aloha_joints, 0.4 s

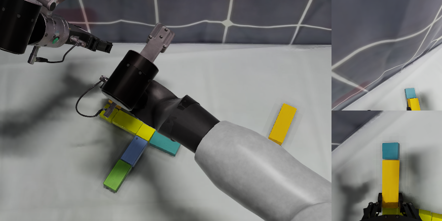R joints 59 -8 -72 -41 129 5 -59, 556 95 29, 37 17 -91, -46 -82 -34, 30. L joints -74 33 84 -64 -81 47 3, 637 147 134, 50 -28 -82, -50 -87 0, 70. Camera 117 -6 852, 45 0 -90, 1 -100 0
[-1.293, 0.576, 1.461, -1.117, -1.416, 0.819, 0.049, 0.99, 1.033, -0.147, -1.254, -0.715, 2.246, 0.094, -1.025, 0.42]

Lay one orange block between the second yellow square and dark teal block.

[-1.293, 0.576, 1.461, -1.117, -1.416, 0.819, 0.049, 1.00, 1.023, -0.150, -1.263, -0.717, 2.237, 0.080, -1.012, 0.27]
